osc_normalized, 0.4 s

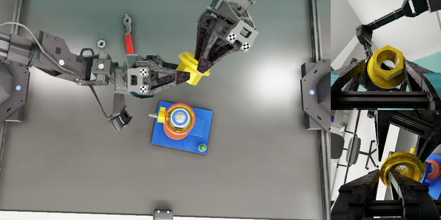R -13 -63 290, -75 50 -43, 59 21 -78, 14. L -23 -35 259, -4 -100 9, 45 -10 -89, 60. Camera -194 5 811, 18 -1 -98, 3 -100 1

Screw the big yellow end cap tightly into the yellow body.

[0.000, 0.000, 0.000, 0.000, 0.000, 0.000, 0.99, -0.003, 0.001, -0.003, 0.000, 0.000, 0.000, -0.94]
